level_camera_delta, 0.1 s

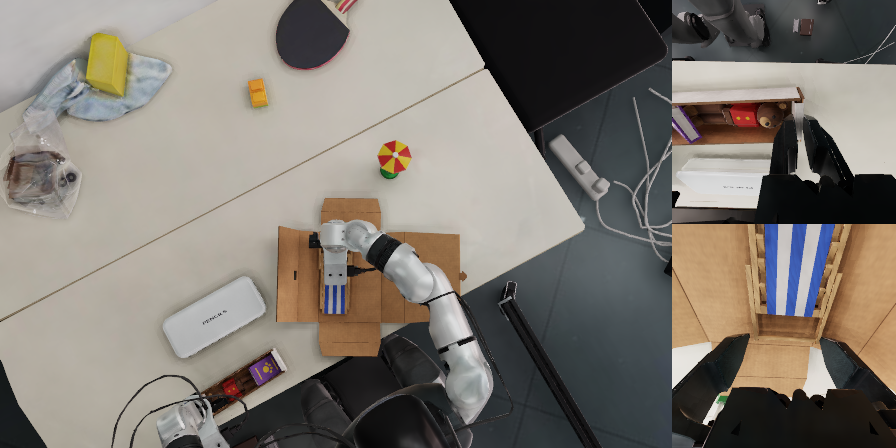R 3 1332 150, 1 100 7, -100 1 2, 77. L -262 1322 -181, -1 100 0, -85 -1 -52, 8. Camera 1354, 0 99 14, 100 0 0

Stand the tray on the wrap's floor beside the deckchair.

R499476499499500501499 L501493501500500499495
